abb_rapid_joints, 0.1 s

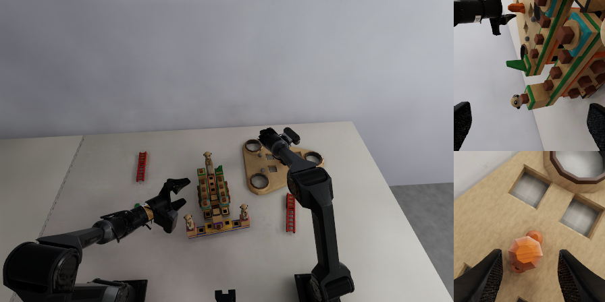R joints 15 135 -106 -34 62 89, 502 -285 61, 27 -43 -86, -85 -52 0, 46. L joints -11 86 -20 51 -47 65, 294 120 168, 62 -70 -36, -23 27 -93, 99. Camera -96 -35 887, 62 0 -79, -3 -100 -3
T_ROB_R: MoveAbsJ [14.6,135.2,-105.7,-34.2,62.2,88.8], vmax, fine, tool0;
T_ROB_R: g_MoveTo 46.5;
T_ROB_L: MoveAbsJ [-11.0,86.1,-20.3,50.8,-47.5,64.6], vmax, fine, tool0;
T_ROB_L: g_MoveTo 98.8;

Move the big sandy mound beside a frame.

T_ROB_R: MoveAbsJ [13.8,136.4,-106.1,-33.8,60.7,88.5], vmax, fine, tool0;
T_ROB_R: g_MoveTo 46.3;
T_ROB_L: g_MoveTo 98.7;
